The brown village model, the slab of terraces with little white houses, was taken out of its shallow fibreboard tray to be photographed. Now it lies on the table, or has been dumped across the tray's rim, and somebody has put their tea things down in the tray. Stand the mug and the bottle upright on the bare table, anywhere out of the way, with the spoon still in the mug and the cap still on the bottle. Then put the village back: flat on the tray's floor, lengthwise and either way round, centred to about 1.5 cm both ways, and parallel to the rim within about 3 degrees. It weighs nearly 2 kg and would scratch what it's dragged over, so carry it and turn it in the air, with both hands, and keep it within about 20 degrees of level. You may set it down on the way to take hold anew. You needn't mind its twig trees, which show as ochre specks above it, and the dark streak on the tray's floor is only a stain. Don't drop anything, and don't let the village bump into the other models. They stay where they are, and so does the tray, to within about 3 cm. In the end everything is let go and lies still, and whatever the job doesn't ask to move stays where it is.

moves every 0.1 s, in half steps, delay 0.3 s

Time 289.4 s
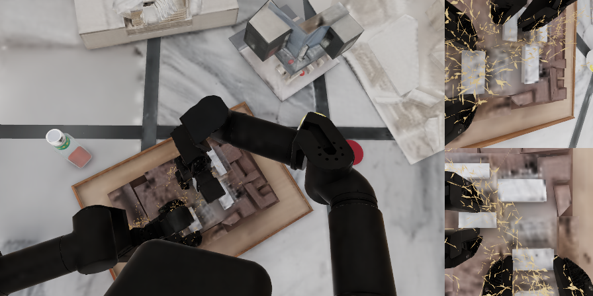C572 R497741297507599488413500450024e558644281 L496742270552580530550500413066e390667225

R502510497 L504506495
R502510497 L504506495
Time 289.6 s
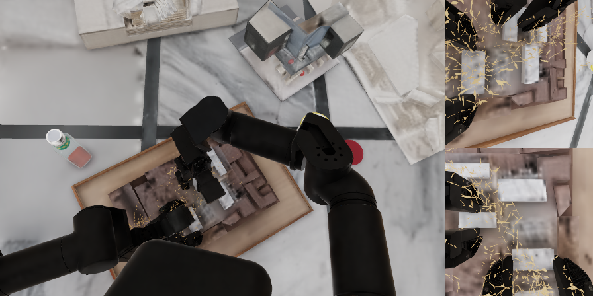C572 R497742297507599488413500450024e558645281 L496743270552580530550500413066e390668225

R501508498 L502506494
R501508498 L501504496
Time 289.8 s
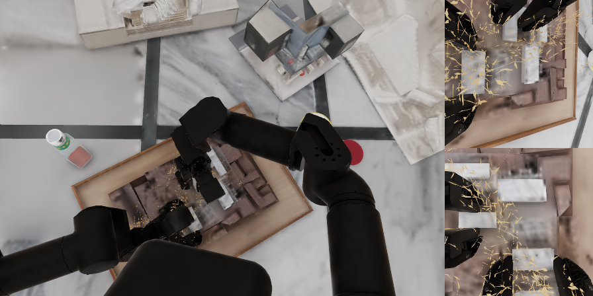C572 R497743297507599488413500450024e558645281 L496744270552580530550500413066e390668225

R500506497 L501502496
R500506497 L501502496
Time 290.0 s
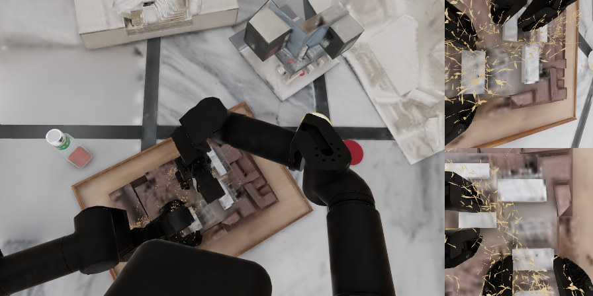C572 R497743297507599488413500450024e558645281 L496744270552580530550500413066e390668225

R500506497 L501502496
R500506497 L501502496
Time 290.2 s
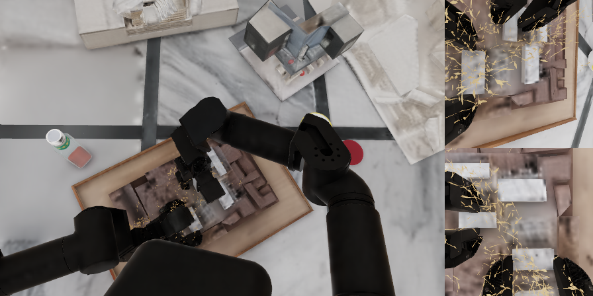C572 R497743297507599488413500450024e557645281 L496744270552580530550500414066e390668224

R501506498 L501502496
R501506498 L501502496
R500506497500500500518 L501502496500502500518
R500506497500500500518 L501502496500502500518
R501504496498500499516 L501502496497500500516
R498504493497500500508 L495508496499500502509
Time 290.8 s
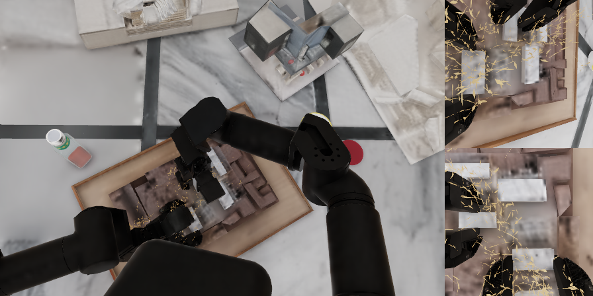C572 R497743297507599488413500450025e557645281 L496744270552580531550500413066e390668224

R498504493 L496506502
R498502493 L497506498
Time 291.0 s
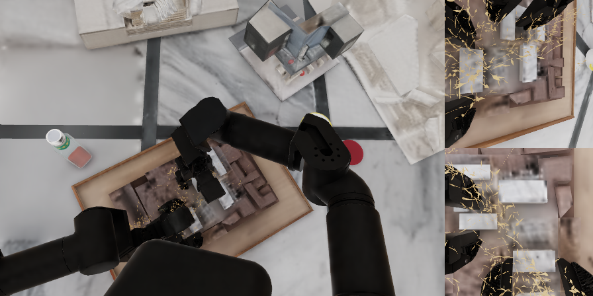C572 R498744298507599489413501450037e557645281 L497744269553579530550500413077e390668224

R499502494 L497504498
R501502496
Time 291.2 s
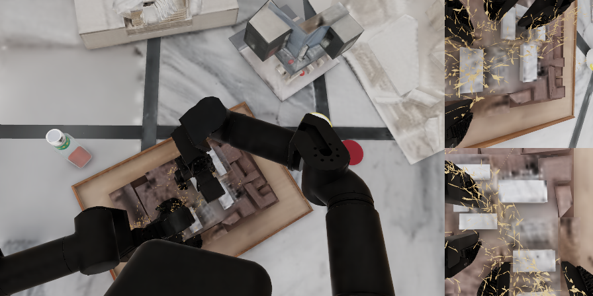C572 R498744297507599488413501450041e557645281 L497744270553579530550500413083e390668225

R500480497 L494480498
R500456500 L490460497
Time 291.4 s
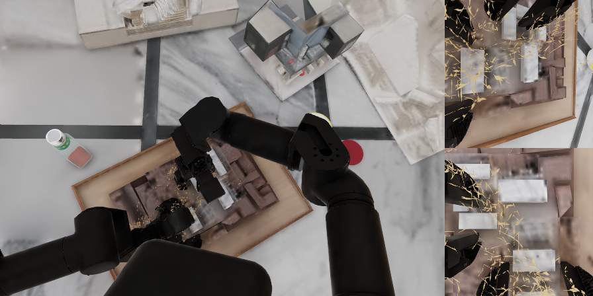C572 R498744297507599488413500450042e557645281 L497744270553579530550500413083e390668224

R502432514 L473440503
R505418521 L456436505
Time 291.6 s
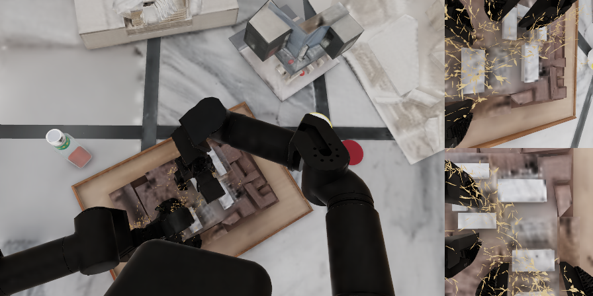C572 R498744296507599488413500450042e557645281 L496744269553580530549500413083e390667224

R505412526 L441438509
R507412528 L434438508
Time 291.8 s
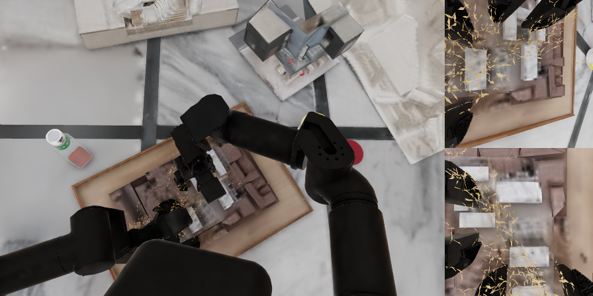C572 R498739296508599487413500450042e559643281 L495740268553580529549499413083e387665224

R508432523e516476505 L447452508
R507452518e513488502 L464468508
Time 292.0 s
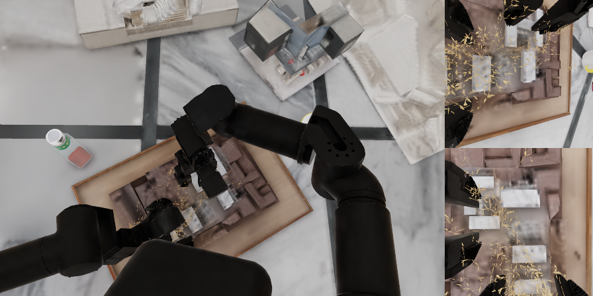C572 R499730298507599487413500450042e561639283 L490733268553580529549499413083e383660223

R501478506 L486484502
R499492504 L498492503
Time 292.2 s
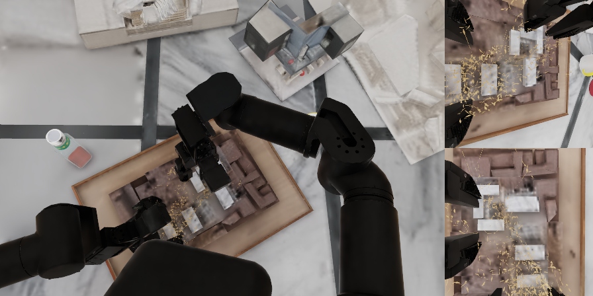C572 R499722300508599487413500450042e563635284 L483728268553580529550499413083e378653222

R500496503 L502496501
R500496503 L502496501
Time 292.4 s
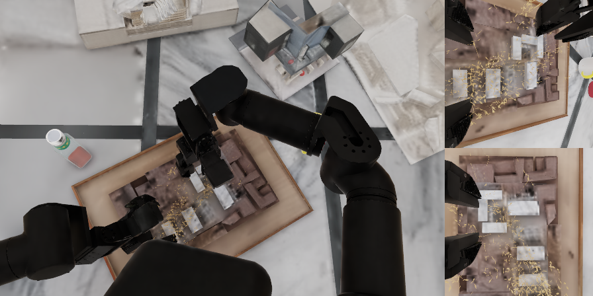C572 R500719301507599488413500450042e564634284 L480726269552580530550500413083e375649221

R500498503 L502496501
R499498502 L502496501
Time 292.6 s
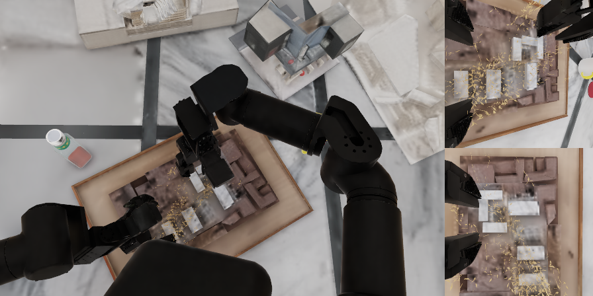C572 R500718301507599488413500450042e564634284 L480725269552580530550500413083e375648221

hold
hold
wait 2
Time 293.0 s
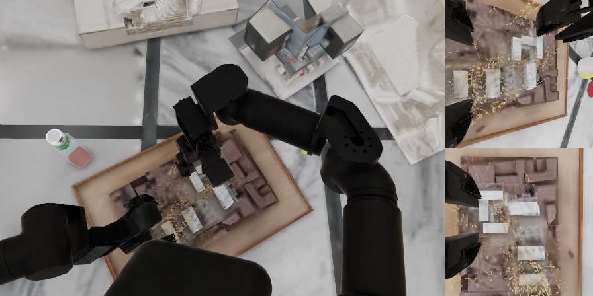C572 R500718302507599488413500450042e564634284 L480725269553580530549500413083e375648221

hold
hold
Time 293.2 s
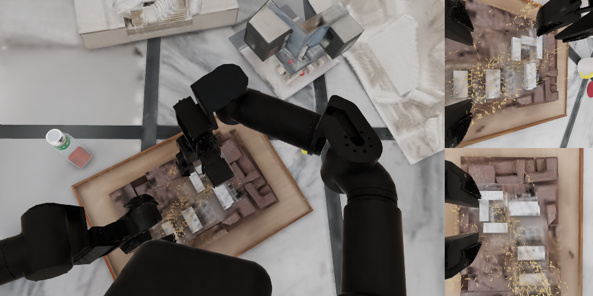C572 R500718302507599488413500450042e564634284 L480725269553580530549500413083e375648221

hold
hold
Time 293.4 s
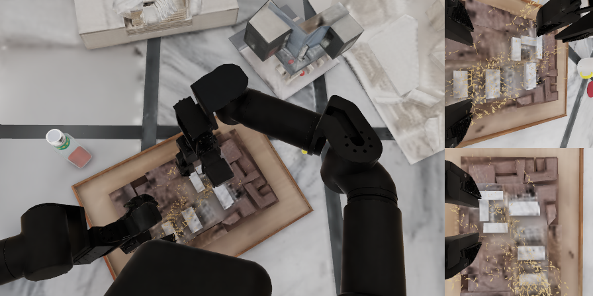C572 R500718302507599488413500450042e564634284 L480725269553580530549500413083e375648221

hold
hold
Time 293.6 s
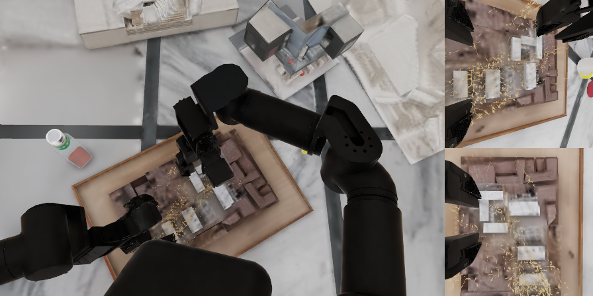C572 R500718302507599488413500450042e564634284 L480725269553580530549500413083e375648221

hold
hold
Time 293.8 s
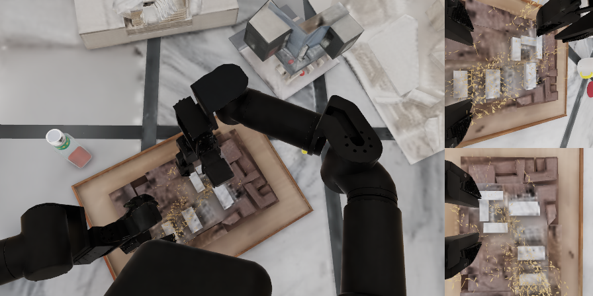C572 R500718302507599488413500450042e564634284 L480725269553580530549500413083e375648221

hold
hold
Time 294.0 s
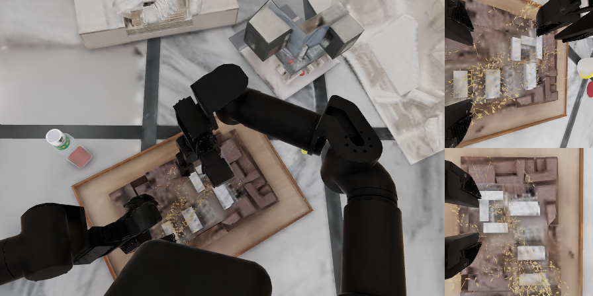C572 R500718302507599488413500450042e564634284 L480725269553580530549500413083e375648221

done
